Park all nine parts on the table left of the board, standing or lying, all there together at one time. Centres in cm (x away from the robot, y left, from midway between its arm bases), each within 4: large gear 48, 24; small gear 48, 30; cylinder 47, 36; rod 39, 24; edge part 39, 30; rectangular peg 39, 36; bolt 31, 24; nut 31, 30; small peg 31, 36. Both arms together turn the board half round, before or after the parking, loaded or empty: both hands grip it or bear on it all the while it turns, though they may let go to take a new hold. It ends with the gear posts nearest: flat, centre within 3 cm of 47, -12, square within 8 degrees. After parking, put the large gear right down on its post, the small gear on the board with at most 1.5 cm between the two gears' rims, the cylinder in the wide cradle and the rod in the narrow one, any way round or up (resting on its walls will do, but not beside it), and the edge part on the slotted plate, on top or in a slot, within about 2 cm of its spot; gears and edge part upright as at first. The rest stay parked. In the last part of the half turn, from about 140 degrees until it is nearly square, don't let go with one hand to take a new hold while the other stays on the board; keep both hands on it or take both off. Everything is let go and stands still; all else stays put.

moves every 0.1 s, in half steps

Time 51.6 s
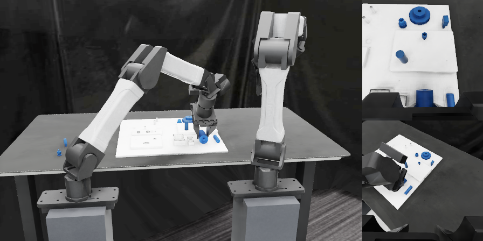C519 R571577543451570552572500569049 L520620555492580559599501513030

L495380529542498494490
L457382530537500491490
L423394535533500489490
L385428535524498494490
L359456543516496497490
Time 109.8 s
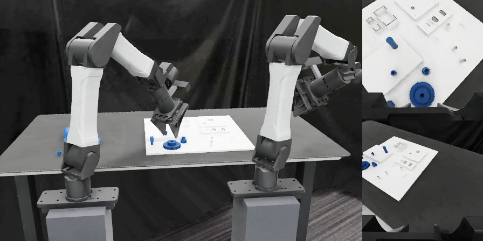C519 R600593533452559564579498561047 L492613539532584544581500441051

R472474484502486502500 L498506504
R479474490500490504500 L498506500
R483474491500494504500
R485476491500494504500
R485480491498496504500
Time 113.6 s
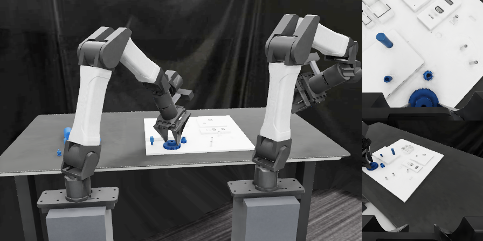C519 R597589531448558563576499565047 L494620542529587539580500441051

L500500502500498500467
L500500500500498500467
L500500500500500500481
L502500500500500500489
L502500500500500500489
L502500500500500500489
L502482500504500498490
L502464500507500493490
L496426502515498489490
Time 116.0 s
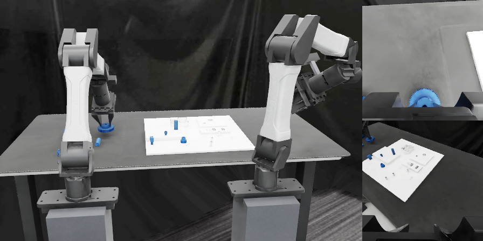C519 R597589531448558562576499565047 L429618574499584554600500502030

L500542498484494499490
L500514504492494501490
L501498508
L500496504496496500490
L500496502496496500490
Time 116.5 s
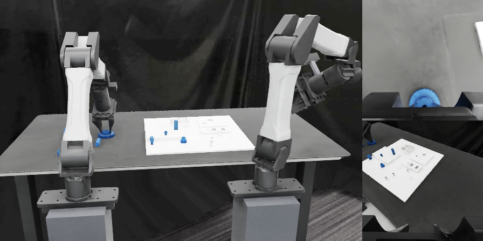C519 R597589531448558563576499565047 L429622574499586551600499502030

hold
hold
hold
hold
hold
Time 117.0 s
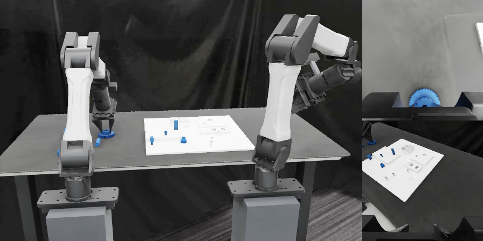C519 R597589531448558563576499565047 L429622574499587550600499503030

hold
hold
hold
L500498500500500500519
L500498502502500500519
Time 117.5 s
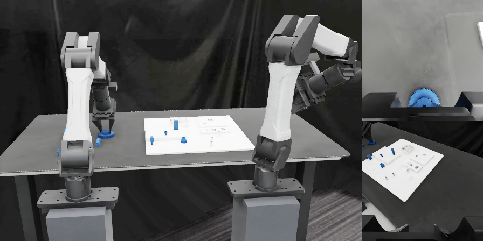C519 R597589531448558563576499565047 L429622573498587548600500504041

L500498502502500500516
L500498504
L500498504
L500498504
L500498504
L500478502506500499500
L500458500510500501500
L502442498510500501500
L503428494512500501500
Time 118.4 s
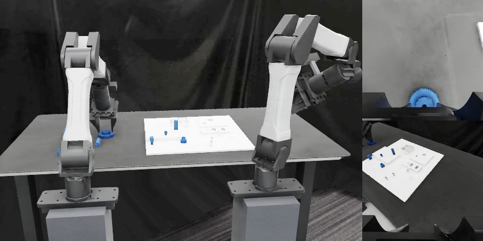C519 R597589531448558563576499565047 L429621573498587549600500504049

L527410486514508501485
L550402477516516501485
L599422467514528499500
L636450453510540499505
L659484437502546500500
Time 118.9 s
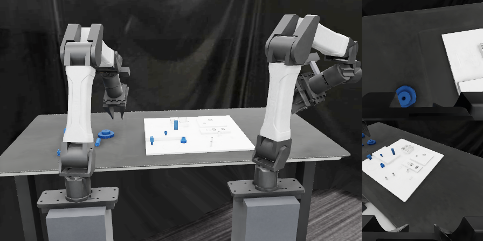C519 R597589531448558563576499565047 L441607572504582557600500494033

L664498429498550500500
L658496431500550500500
L653484436504550498500
L653478440506550497500
L653476440506550497500
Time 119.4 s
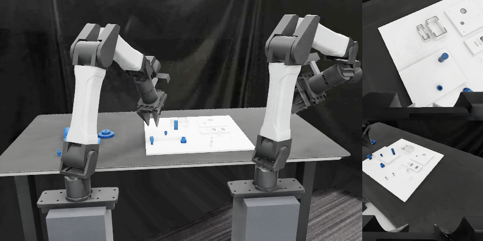C519 R597589531448558563576499565047 L476610559520584550593500463033

L646486445504546498500
L636492453504542498500
L598504473500530500500
L565522486496518502500
L528522493496510502500
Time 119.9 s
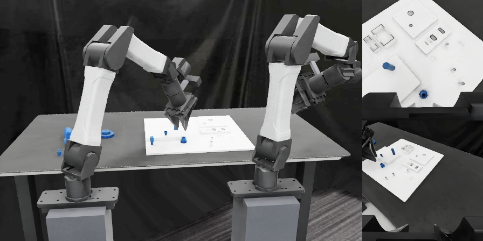C519 R597589531448558563576499565047 L503611549532584544581500441033

L506514499496506502500
hold
L500496502
hold
hold
L507506513
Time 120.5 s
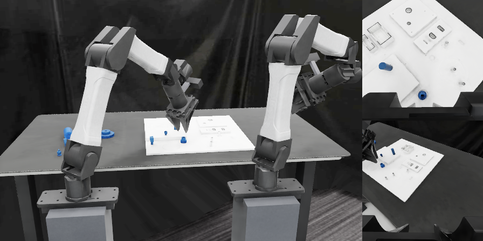C519 R597589531448558563576499565047 L503612550532584543580500440033

L514516525
L510538521494504503500
L503552510490502505500
L496548498490502505500
L496534496492502503500
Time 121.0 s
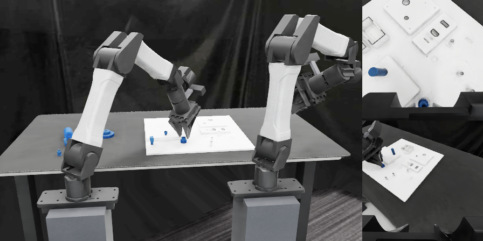C519 R597589531448558563576499565047 L505619552529587540580501440033

L496514498
L498504500
hold
hold
L498502500498502498473
L498502500498502498473
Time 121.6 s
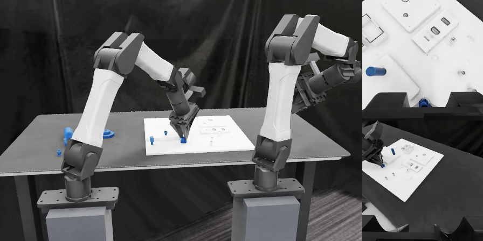C519 R597589531448558563576499565047 L504620552529587539580500440016

L500502500498502500486
L500502498500502500494
L502502498500502500494
L502502498500500500494
L502486498502500498490
L502468498506500495490
L496428500513498489490
L490390505521496484490
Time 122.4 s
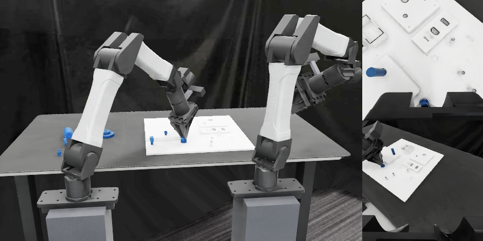C519 R597589531448558563576499565048 L504618553531587540579500439012

L451382516525486484490
L414394528525476484490
L366440532515464491490
L340476535508458495490
L332494529504454500490
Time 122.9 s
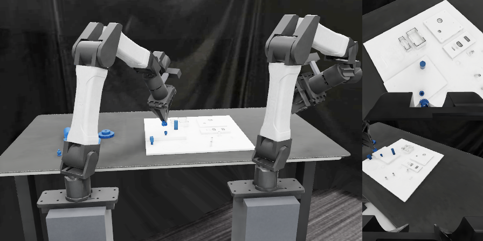C519 R597589531448558563576499565048 L486605558528581552588500452012

L336492525504456500490
L342480526508456497490
L342472530510456497490
L340472533512454499490
L340474531510454499490
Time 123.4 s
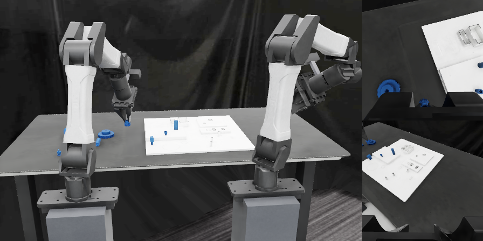C519 R597589531448558563576499565048 L448608564509583556599500484012

L342476532510456499490
L343474536510454501490
L351482542510456501490
L361496543504460502490
L402540527494470499490
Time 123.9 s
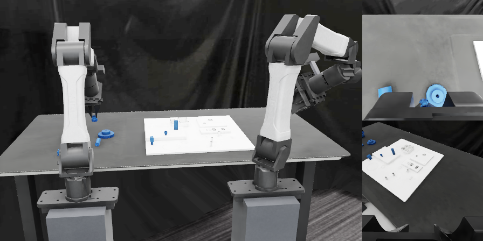C519 R597589531448558563576499565048 L417606571493581559599500511012

L439570518486478497490
L476582504482486496490
L496574502484492495490
L500546502490492499490
L500522504496492500490
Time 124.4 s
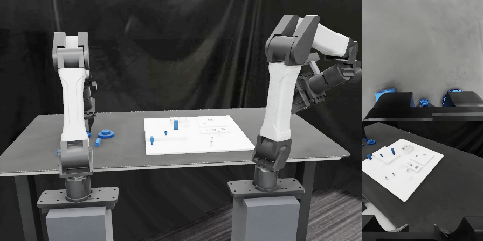C519 R597589531448558563576499565048 L411622572493587548599499516012

L499504508500492500490
L499498508500492500490
L499498506500494502490
L500498502500494500490
L500498500500494500490
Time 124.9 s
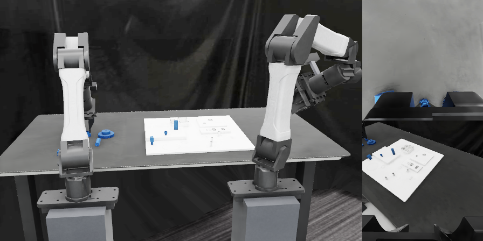C519 R597589531448558563576499565048 L411622573493587549599499516012

L500500500500494500490
L500500500500494502519
L498498498500494502519
L498500498500496502518
hold
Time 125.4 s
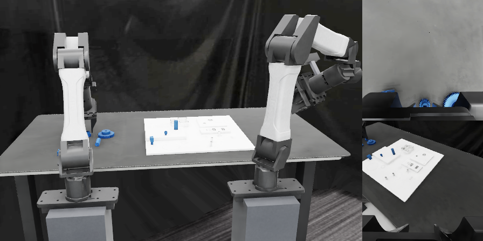C519 R597589531448558563576499565048 L411622573492587548598499519032

hold
hold
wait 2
L500480498504500502500
L502460496506500501500
L501442494508500503500
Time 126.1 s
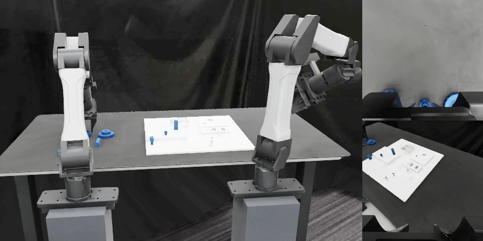C519 R597589531448558563576499565048 L411622572491587548598500519031

L503426492510498503500
L529406487518496502500
L557398485524494504500
L605422466522494502500
L641448459522494500500
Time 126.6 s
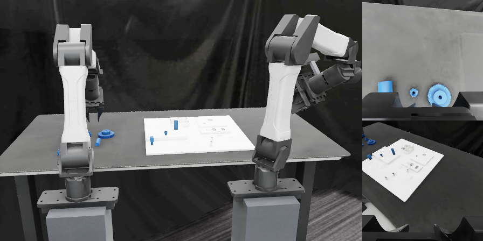C519 R597589531448558563576499565048 L422609569488582556598500520031

L657478438514494499500
L656494424506492497500
L648492424506490497500
L644486429510490499500
L640490431508492497500
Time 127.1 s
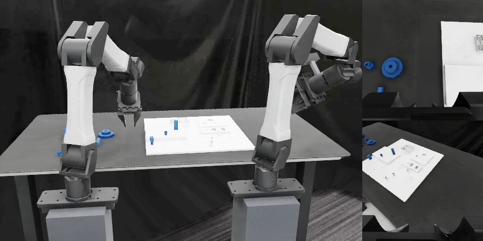C519 R597589531448558563576499565048 L458609554491581558599500515031

L634498432504496498500
L594510447498496498500
L555522463492498499500
L512520483492496501500
L491518495492494503500
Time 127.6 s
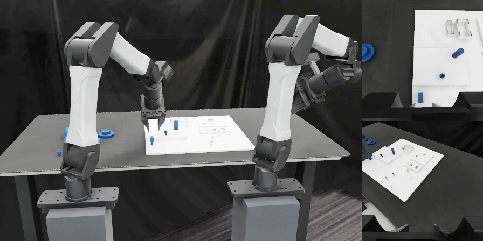C519 R597589531448558563576499565048 L477611546494581558599499512031

L492508497496496502500
L494502499
L494502499
L494502499
L494502499
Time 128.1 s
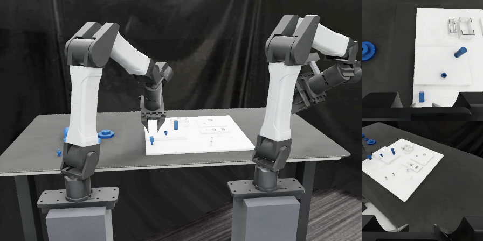C519 R597589531448558563576499565048 L476611545493582557599500513031

L496502498
L496502500
hold
hold
L497510514496494498500
L496520524492490497500
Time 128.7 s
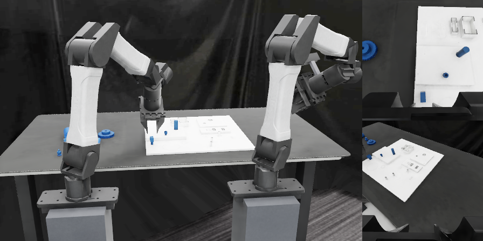C519 R597589531448558563576499565048 L476613546491583556599501514031

L498534524488490495500
L503542516485492493500
L508534501487498493500
L514526497489502493500
L518510496493504491500
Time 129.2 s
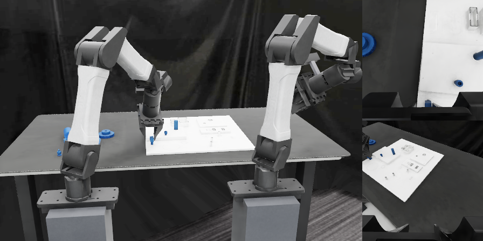C519 R597589531448558563576499565048 L473620548487586549598504520031

L518500500497504490500
L518496502497504490500
L516496503499504492500
L516496503499504492500
L516496503499504492500
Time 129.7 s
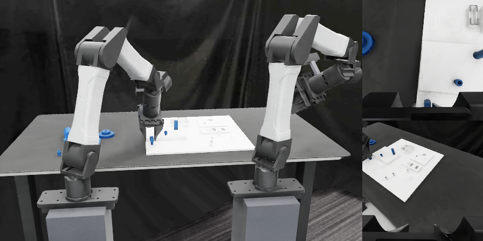C519 R597589531448558563576499565048 L474620548488587548598503520031

L514496503499502492500
L512498503
L506498501
hold
hold
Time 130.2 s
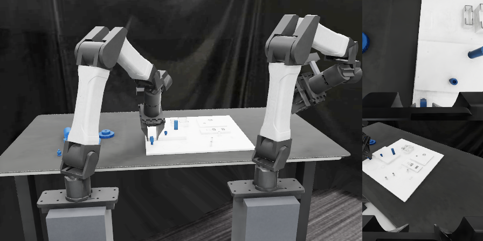C519 R597589531448558563576499565048 L475620548491588547598500519031

hold
hold
L498500502500500502469
L498500502500500502469
L500500502500500500483
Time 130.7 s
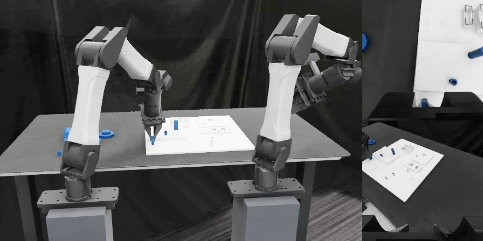C519 R597589531448558563576499565048 L476620548491588547598499519010

L500500500500500500491
L498500500500500502491
L498500500500500502491
L496482504508500503491
L495464509517500507491
L488430517529502505491
L478398526543506504491
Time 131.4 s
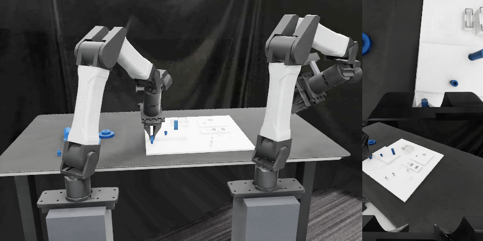C519 R597589531448558563576499565048 L475618549490586550598500519010

L434402524540508500491
L389426520530510503491
L345464514517508507491
L330490505507510509491
L337500493503514508491
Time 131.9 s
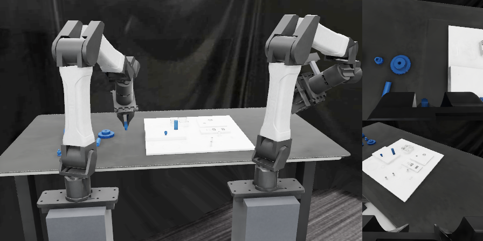C519 R597589531448558563576499565048 L447608552487579559597499523009

L348496488501518506491
L352492487502516504491
L354494485500514504491
L382520485494512501491
L411544490490510499491
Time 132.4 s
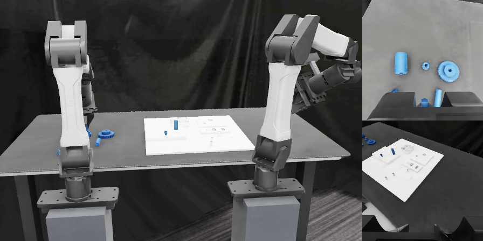C519 R597589531448558563576499565048 L416609550484581556596500528009

L458562498484510497491
L490568505484510495491
L505544512492510499491
L505522514498510500491
L503504516502510502491
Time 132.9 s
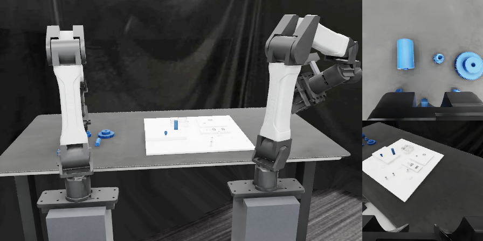C519 R597589531448558563576499565048 L410622548487588545596500528010

L503500516504508502491
L505500512504508502491
L505500510504508502491
L505498510504508502491
L505500510502508502491
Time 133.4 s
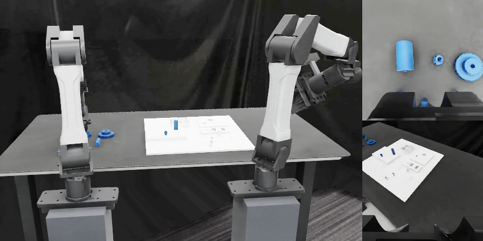C519 R597589531448558563576499565048 L410622548487588545596500527010

L505500508502506502491
L503500508
L503500506
L504500504
hold
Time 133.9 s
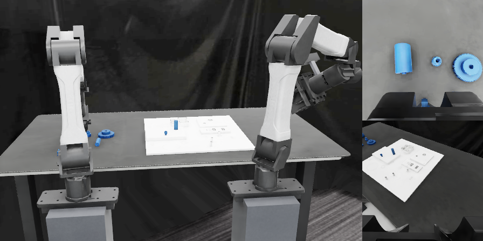C519 R597589531448558563576499565048 L410622549488588547597500525010

hold
hold
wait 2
L500500498500500500520
L500500498500500500520
L500500498500500500519
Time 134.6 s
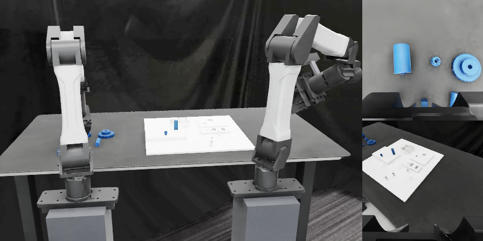C519 R597589531448558563576499565048 L410622549488588547597500525030

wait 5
L500486498504500500500
L500472498508500501500
L500460498510500503500
L499450494512500503500
L503440490512500503500
L507440483508500503500
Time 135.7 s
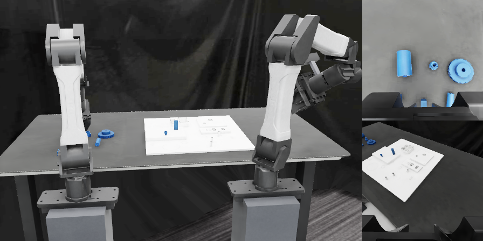C519 R597589531448558563576499565048 L410616551487584552597500525029

L535444483506508501500
L563446484502516502500
L608460492500530500500
L639472501500538500500
L653482506498542500500
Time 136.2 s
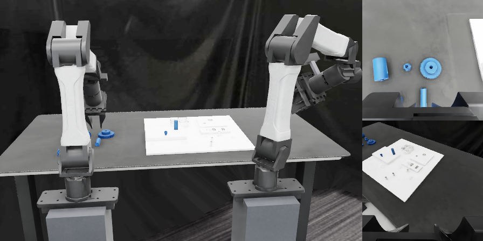C519 R597589531448558563576499565048 L425610552495583556600500510029

L658482510498544500500
L652482514498544500500
L650490517496544500500
L650504511492544503500
L649510507490544503500
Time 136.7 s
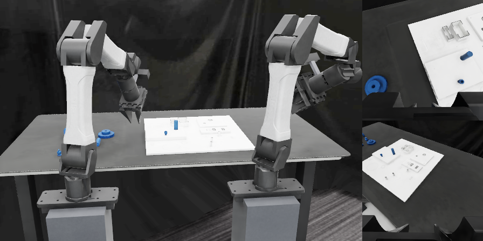C519 R597589531448558563576499565048 L460607557514581556597500476029

L637512506490540505500
L625514509492536505500
L587518506492524505500
L555524503490512505500
L518520494490504505500
